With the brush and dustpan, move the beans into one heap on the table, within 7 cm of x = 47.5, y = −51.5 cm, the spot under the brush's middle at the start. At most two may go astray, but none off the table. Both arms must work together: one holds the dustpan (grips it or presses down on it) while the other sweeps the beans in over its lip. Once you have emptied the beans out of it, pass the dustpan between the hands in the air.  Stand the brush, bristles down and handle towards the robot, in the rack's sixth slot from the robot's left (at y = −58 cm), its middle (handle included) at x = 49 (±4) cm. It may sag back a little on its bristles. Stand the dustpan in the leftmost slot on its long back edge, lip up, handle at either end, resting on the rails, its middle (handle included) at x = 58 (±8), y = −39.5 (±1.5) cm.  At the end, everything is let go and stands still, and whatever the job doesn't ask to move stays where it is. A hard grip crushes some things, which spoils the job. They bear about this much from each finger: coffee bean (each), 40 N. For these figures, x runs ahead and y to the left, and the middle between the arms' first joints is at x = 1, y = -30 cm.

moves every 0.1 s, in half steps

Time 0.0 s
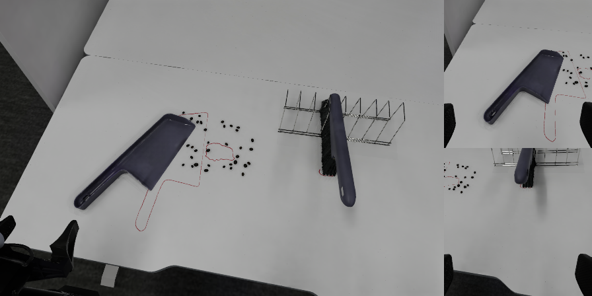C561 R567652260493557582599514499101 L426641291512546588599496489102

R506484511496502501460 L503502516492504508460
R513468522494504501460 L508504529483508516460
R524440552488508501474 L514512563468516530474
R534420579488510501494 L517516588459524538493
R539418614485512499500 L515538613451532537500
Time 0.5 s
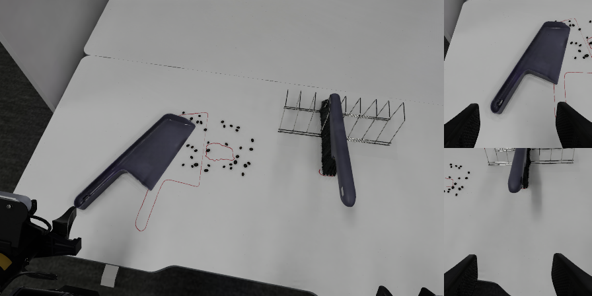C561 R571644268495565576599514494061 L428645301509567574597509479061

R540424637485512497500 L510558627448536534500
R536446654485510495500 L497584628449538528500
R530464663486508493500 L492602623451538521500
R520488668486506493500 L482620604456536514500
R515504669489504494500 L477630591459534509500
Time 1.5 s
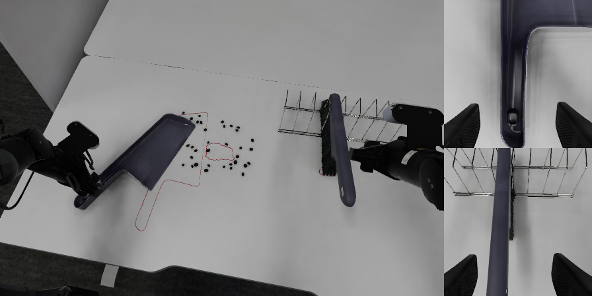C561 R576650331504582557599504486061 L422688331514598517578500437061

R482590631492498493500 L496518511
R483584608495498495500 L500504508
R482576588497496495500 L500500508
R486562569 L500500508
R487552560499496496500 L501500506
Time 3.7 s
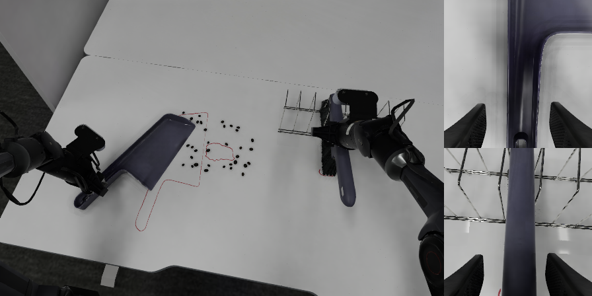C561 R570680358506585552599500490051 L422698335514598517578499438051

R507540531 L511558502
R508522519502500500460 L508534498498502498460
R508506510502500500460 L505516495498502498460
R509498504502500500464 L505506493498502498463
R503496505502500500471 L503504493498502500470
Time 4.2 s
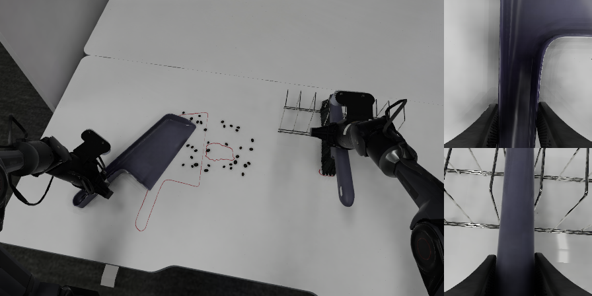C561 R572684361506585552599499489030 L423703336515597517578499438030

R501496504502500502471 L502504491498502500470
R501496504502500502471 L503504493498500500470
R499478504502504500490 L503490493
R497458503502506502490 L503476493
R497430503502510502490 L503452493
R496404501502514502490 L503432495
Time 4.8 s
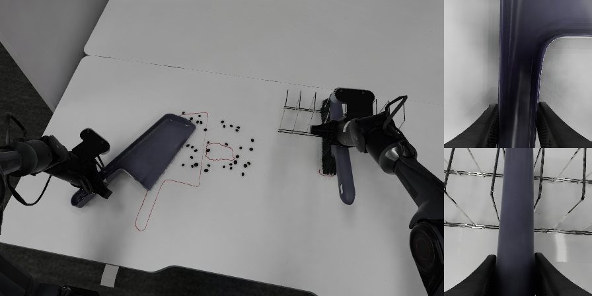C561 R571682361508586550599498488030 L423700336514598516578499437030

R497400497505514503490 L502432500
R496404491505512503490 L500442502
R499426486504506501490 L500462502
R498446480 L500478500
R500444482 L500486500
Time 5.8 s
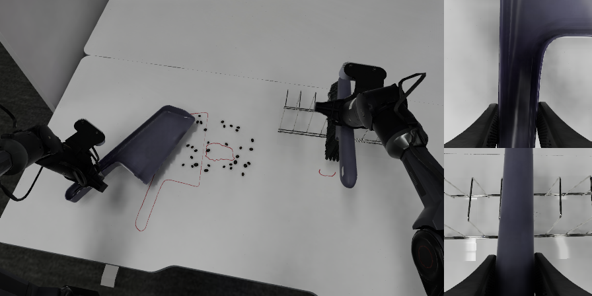C561 R571666362510586550598500480029 L423692336514598516578499437030

R501390475505498497490
R501396475508498498490
R500398473510498498490
R500400473510498498490
R501402475510498498490
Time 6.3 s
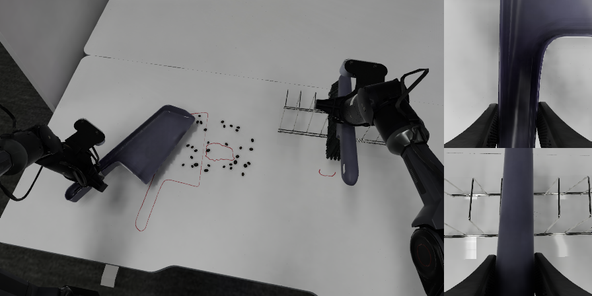C561 R570665362510587548598500480029 L423691336514598516578499437030

R501404477510498498490
R501406477510498498490
R502408479512500497490
R500412482512500499490
R500414484512500499490
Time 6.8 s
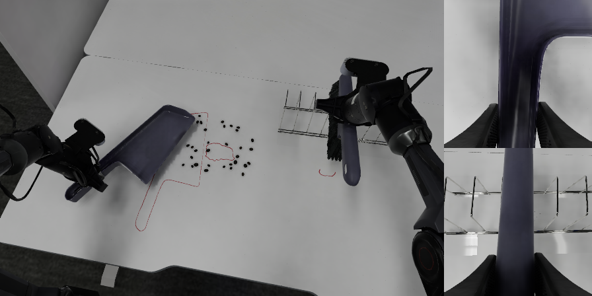C561 R570663361510588547598499481029 L423691336514598516578499437030

R503418485512500499490
R503422485510500498490
R503422487510500500490
R504428489510500500490
R505438493512498497490
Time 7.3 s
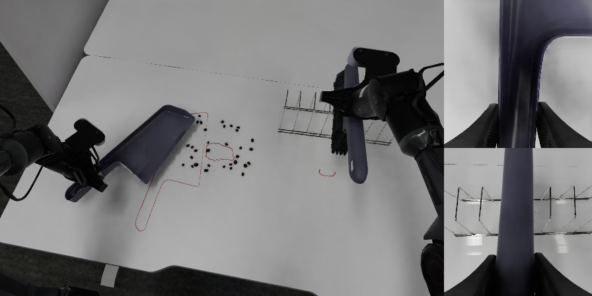C561 R570650359510584553598501481029 L423691336514598516578499437030

R504488499
R502532500493500497490
R500540500492500500490
R498534500492500500490
R498524500
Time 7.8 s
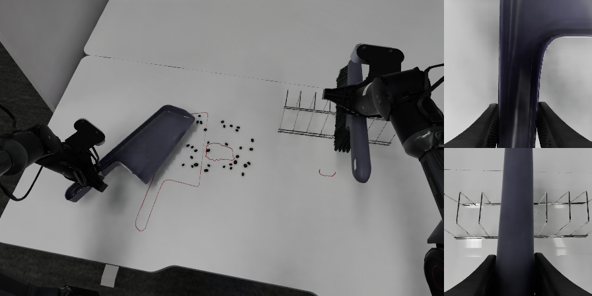C561 R571650359511585552598500481029 L423691336514598516578499437030

R498510502
hold
hold
hold
R481498490500488500490 L496500493500490500490
R463498480500476500490 L494500483500478500490
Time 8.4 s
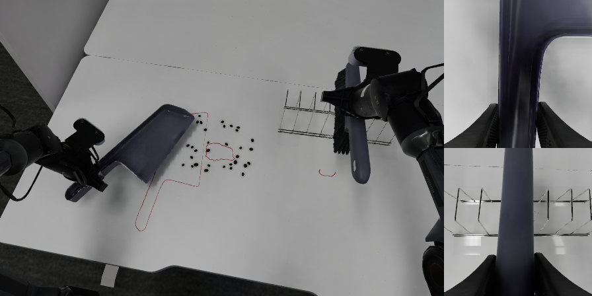C561 R570652358509585551599499484029 L423691335514598517580499439030

R430496462500454500490 L491502469500456498490
R401486450502438502490 L489506457500442498490
R382484446502426502490 L491506459502432500490
R373486446502422502490 L494504464504430499490
R372500448502420502490 L496504474504442499490
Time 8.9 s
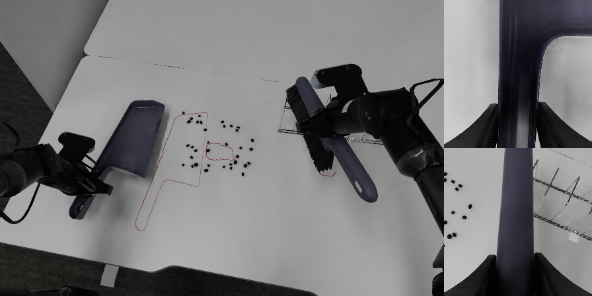C561 R550653348486587548596499529029 L423691327507598520597498475030

R372510448500420502490 L497504484504456499490
R371526453500420502490 L497502495502476502490
R369538455500420502490 L498502500502488502490
R365562456498420502490 L497502503
R363580456496422501490
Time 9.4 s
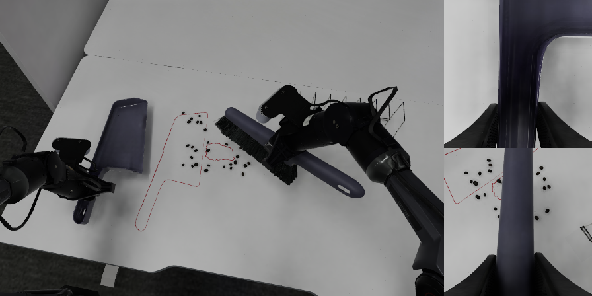C561 R524661339462587532565500576029 L422691325504598520599498490030

R364586460496424501490
R367586464497426503490
R403584476498446502490
R437586485499466504490
R470572494499486504490
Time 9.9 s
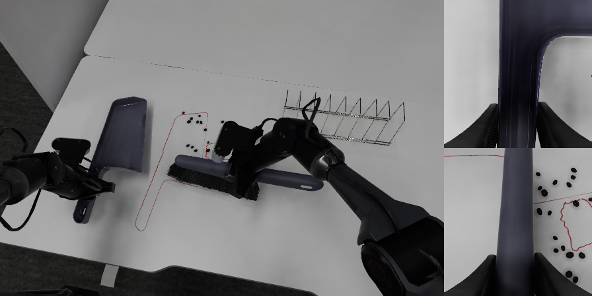C561 R504679333453588512530503595029 L422691326503598522600499490030

R486560503
R498534521500504502490
R509516539498508502490
R521510569496514501490
R534506597496520501490
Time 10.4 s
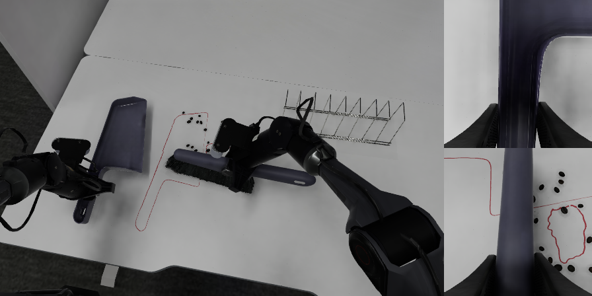C561 R503685342451586516532501595029 L422691326503598522600499490030

R540506608496524499490
R544508607493524497490
R536510582493520497490
R529512559493516497490
R522494524494508499490
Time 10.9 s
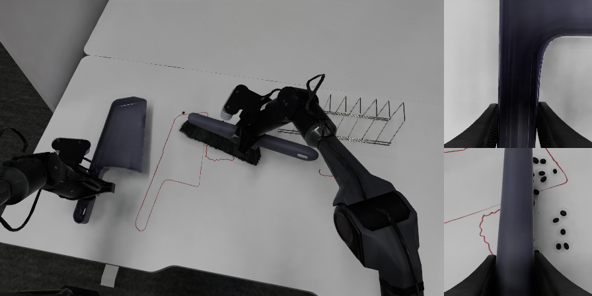C561 R509684361453585523544500590029 L422691326503598522600499490030

R515474503495504503490
R503442485497510507490
R487408480500518510490
R444420478500540508490
R405444480499560504490
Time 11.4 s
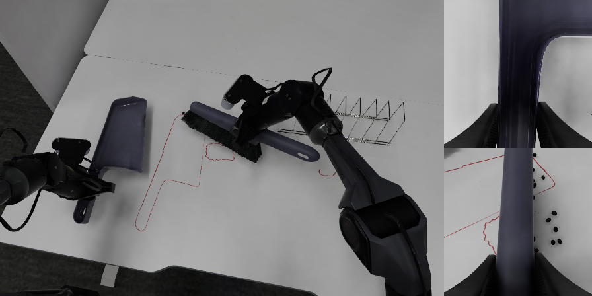C561 R507675360456585529557502582029 L422691326503598522600499490030

R379476480497570503490
R374494478494572501490
R404494490497560503490
R434494500497548503490
R474494502498528500490
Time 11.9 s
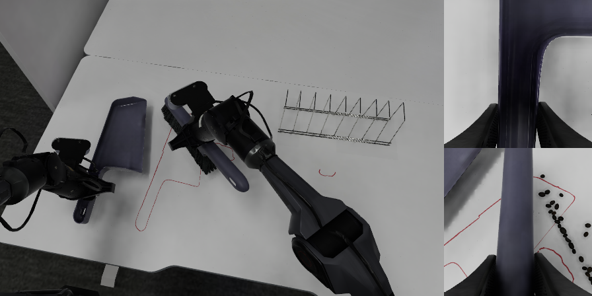C561 R484675356470586541584503554029 L422691326503598522600499490030

R497494505498518500490
R505492505500508500490
R503490503
R503488503
R503488503
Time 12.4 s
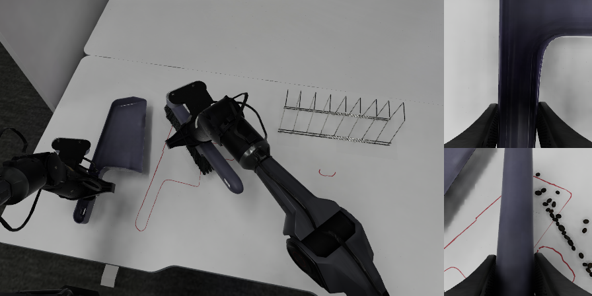C561 R484675357473587542586503551029 L422691326503598522600499490030

R502490502
R502494502
hold
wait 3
R500512500
R500526502
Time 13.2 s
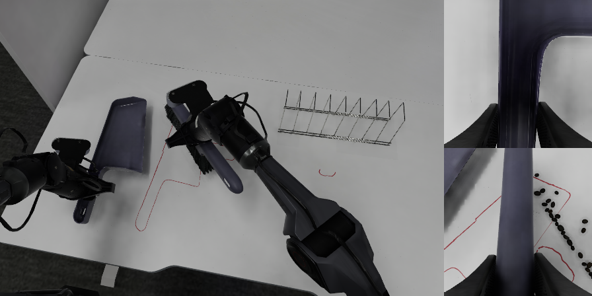C561 R484675357473587542587503550029 L422691326503598522600499490030

R498548502500502500490
R497560503
R497556505502504502490
R497550503
R518532508502512502490
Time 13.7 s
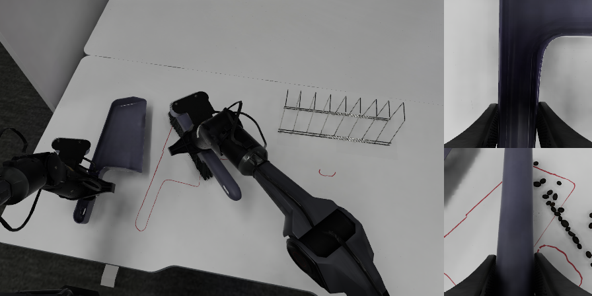C561 R485684357474586543588503548029 L422691326503598522600499490030

R542522513500520502490
R580518521498536500490
R613518530496550499490
R609518529496546499490
R591518523496538499490
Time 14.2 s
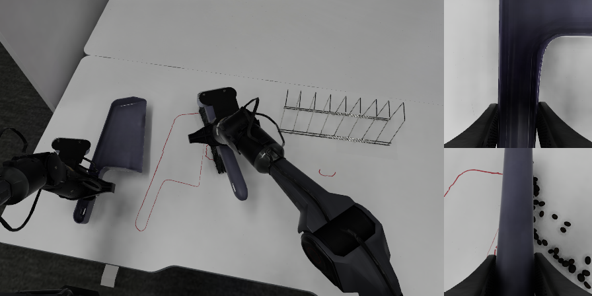C561 R500684363485585550597504524029 L422691326503598522600499490030

R551500507498522498490
R521482495500510500490
R512448487504502499490
R510416488510496500490
R543430519508476492490
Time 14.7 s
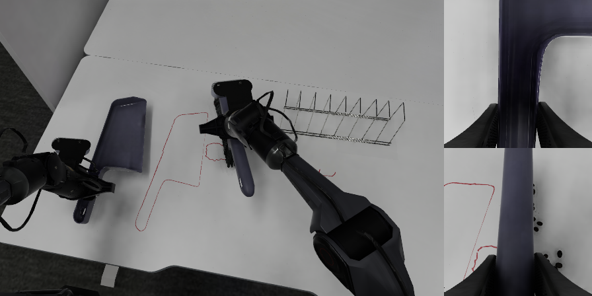C561 R506676364488584553598503518029 L422691326503598522600499490030

R576460549503458485490
R596492563498450480490
R600510564495452479490
R570520546494460483490
R541522528494468489490
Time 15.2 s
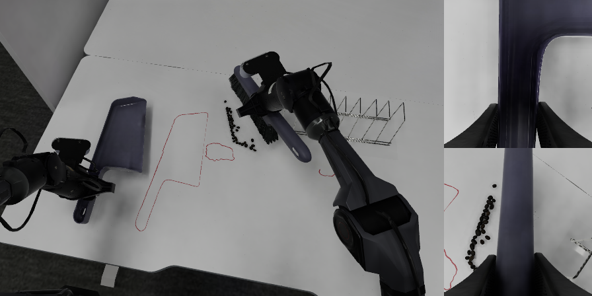C561 R525672376483586549589492545029 L422691326503598522600499490030

R510516510495478495490
R494510499498488498490
R489508496498494500490
R489506498
R489506498
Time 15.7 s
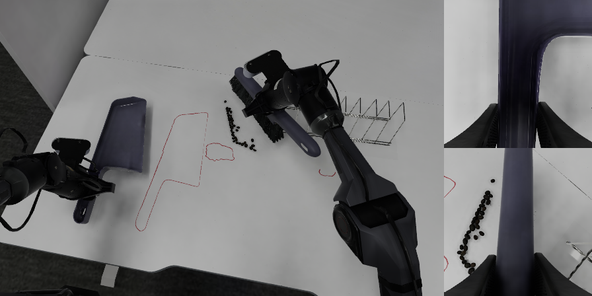C561 R526673377482586547586492549029 L422691326503598522600499490030

R489506498
R491508498
R493506497
R496502499
R496502499
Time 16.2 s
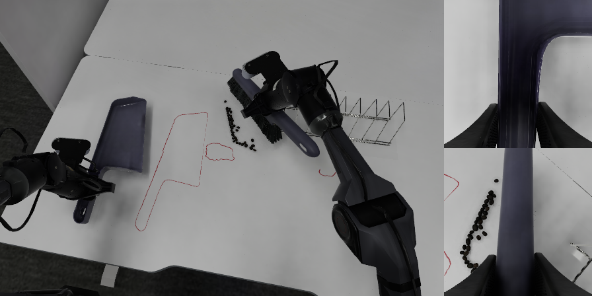C561 R525674377481587546586492551029 L422691326503598522600499490030

hold
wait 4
R500514502
R500528502
R498552502500502500490
R499566504500504500490
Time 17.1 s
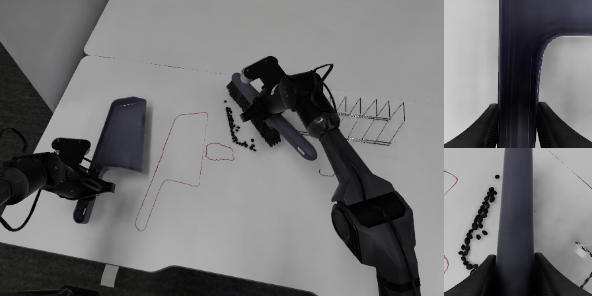C561 R525679377481587546586493551029 L422691326503598522600499490030

R499560504
R499548504500504500490
R484528483500494500490
R472522457498482500490
R451522419495464497490
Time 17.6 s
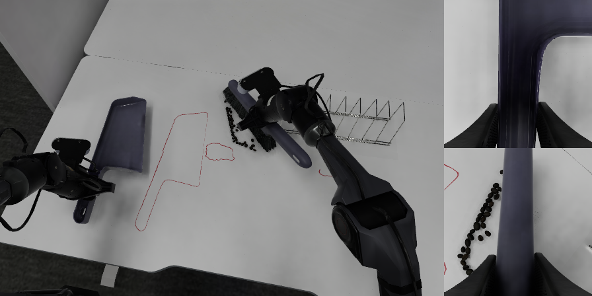C561 R522684375478585547584492554029 L422691326503598522600499490030

R431518392495450497490
R435518400495452495490
R444518414495460495490
R473500444496476499490
R495480466498488500490
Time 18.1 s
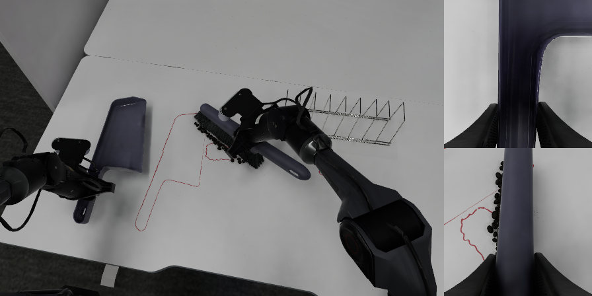C561 R511684360466585540567492574029 L422691326503598522600499490030

R512448481501500504490
R521414491503508505490
R525428511501530504490
R529458528496550499490
R528484533493550495490
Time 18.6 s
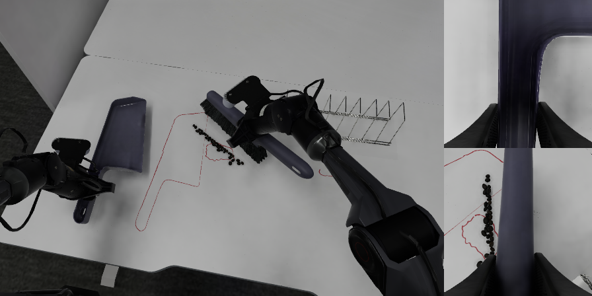C561 R514673362472585545578493562029 L422691326503598522600499490030

R522502526493540495490
R513510512495522497490
R509508504497512497490
R504502501
hold
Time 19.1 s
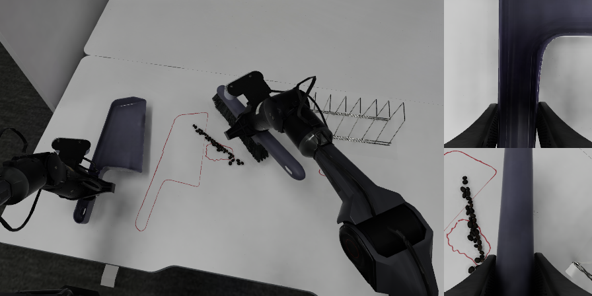C561 R516674364479587546585493552029 L422691326503598522600499490030

hold
R504498501
R504500501
hold
hold
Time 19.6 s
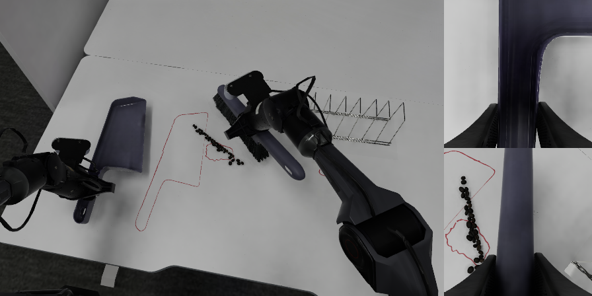C561 R516674364480587546585493551029 L422691326503598522600499490030

hold
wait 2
L519502494500496500490
L540502487500492500490
L577504477500482500490
L604506471502476500490
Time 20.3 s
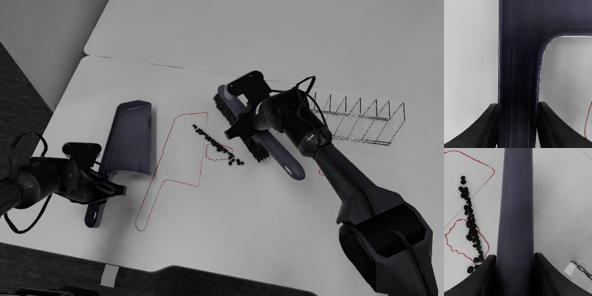C561 R516674364480587546585493551029 L431692323502598521600499495030

L626506468502468500490
L636506466504464499490
L642508465502462500490
L640510465500460502490
L636510468500462502490
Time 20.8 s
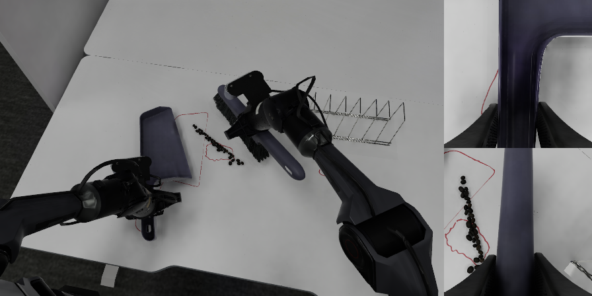C561 R516674364480587546585493551029 L460694316498597523598498517030

L632510469498462502490
L599526474499470504490
L566542481499478506490
L526548488499488506490
L505544497499494506490
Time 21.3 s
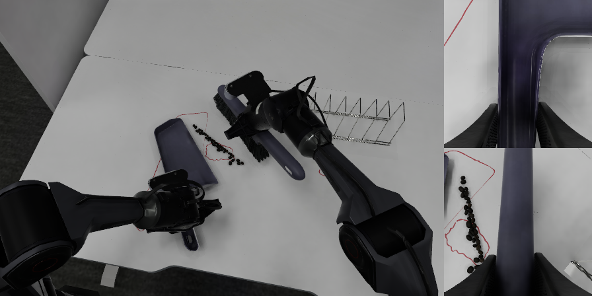C561 R516674364480587546585493551029 L477700311492597522594500534030

L500526502
L500514502
L500506500500502502514
L498504498500502502509
L496504499501502504506
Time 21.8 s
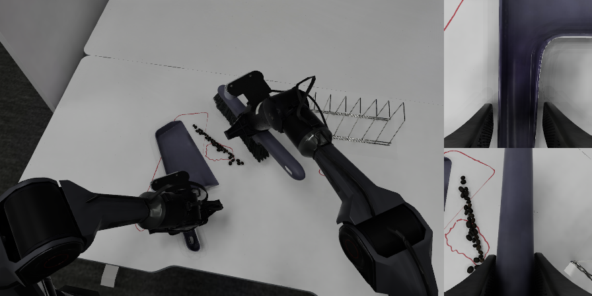C561 R516674364480587546585493551029 L478702312493597523594499534039

L496504499
L495504497
L497504497
hold
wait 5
R505500497498512500490 L498500500496500499500
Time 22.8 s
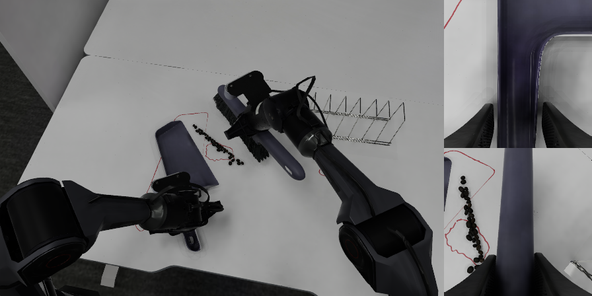C561 R516674364480587546586493551029 L478703312492597523594500533039

R511500494498526502490 L498502498493500497500
R514532491498534502490 L498502500494502499500
R514562489498536502490
R507568492500522502490
R502562498502512502490 L503498503
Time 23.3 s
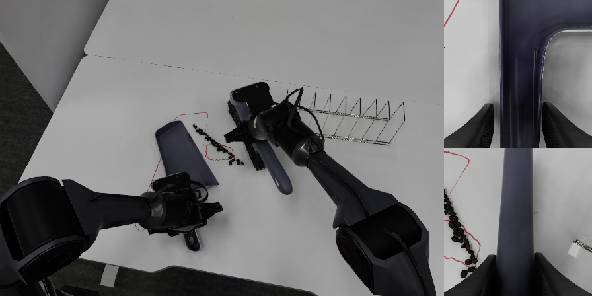C561 R519682363489587548594494533029 L478703311492598520595501532039

R477540499502498500490 L503498503
R458522497502490500490 L503498503
R426518490498480498490 L502498502500498498487
R401518487497472497490 L502498502500500498487
R392516477495472497490 L500498500500500500493
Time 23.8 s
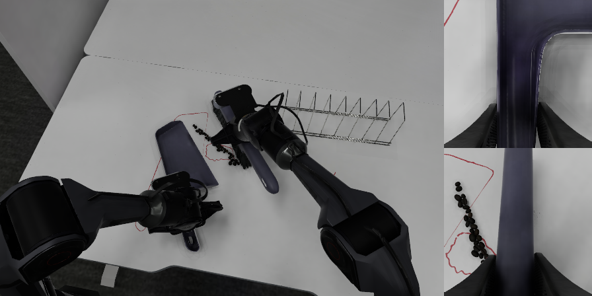C561 R508684364484585550591493541029 L478703311493598520595500532030

R396516466493476497490 L500498500502500500495
R409516457493486497490 L500500500502500500495
R417518451493494497490 L500500500500500500495
R425518449494500499490 L500500500500500500505
R432516451496504499490
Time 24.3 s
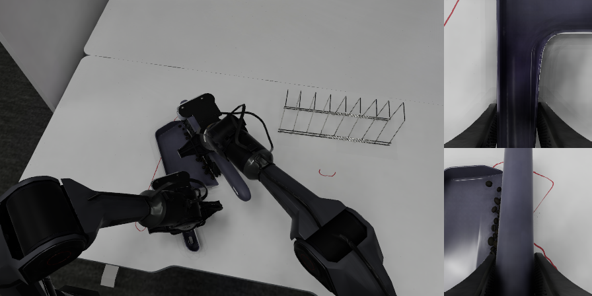C561 R489684357480585549588493547029 L478703311493598520594500533031

R444516459496508499490
R448514460496510499490
R460516466496504499490
R469516470
R485494477
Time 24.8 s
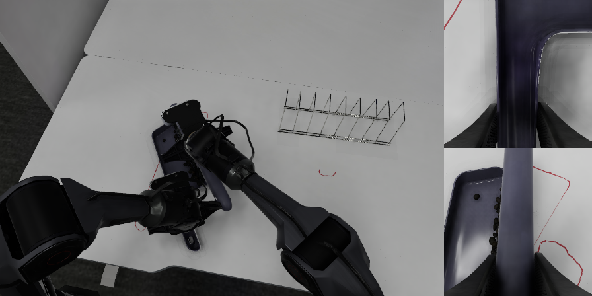C561 R483683354482585550590494543029 L478703311493598520594500535031

R496472482500498498490
R533452499502496500490
R561432515504494501490
R595442539504492501490
R620460562504492501490
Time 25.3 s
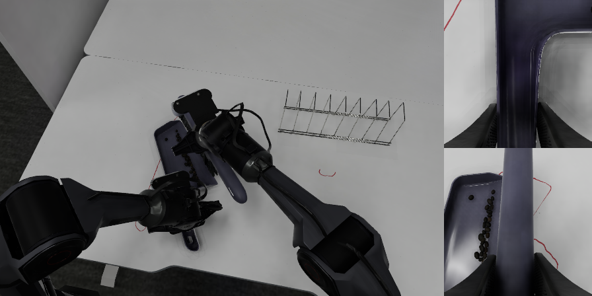C561 R492675356481584550589493546029 L478703312492598520595501532031

R607478556502492500490
R581488542502494500490
R541490518
R509490502502494502490
R493488497
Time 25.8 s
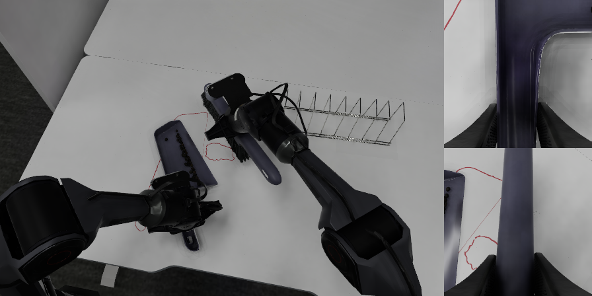C561 R506674364481585550588492547029 L478703312492598520595501532031

R493488497
R495488497
R495488497
R496490499
R496494499
